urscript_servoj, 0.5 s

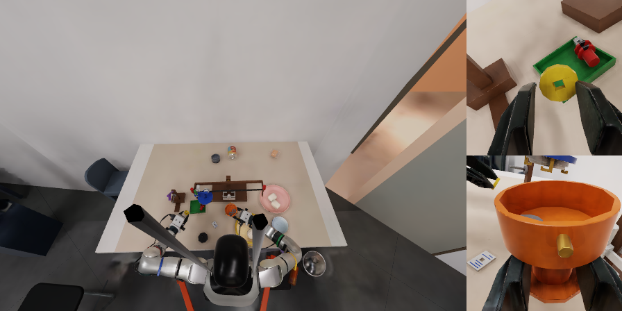R joints -43 -51 57 -6 42 -15 14, 304 18 114, 43 90 -8, 88 -40 26, 32. L joints -30 101 -86 -3 -70 -49 2, 288 281 83, 89 -29 -35, -40 -87 -28, 31. Camera -71 -6 1077, 63 2 -78, 3 -100 0
servoj([-0.7444, -0.8916, 0.9959, -0.1027, 0.7388, -0.2587, 0.2435]) # right
rq_move(157) # right
servoj([-0.5293, 1.7596, -1.4948, -0.0468, -1.2150, -0.8579, 0.0376]) # left
rq_move(160) # left

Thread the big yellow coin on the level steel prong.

rq_move(255) # right
servoj([-0.4141, 1.5440, -1.4854, 0.1796, -1.5601, -1.1934, -0.0085]) # left
rq_move(255) # left
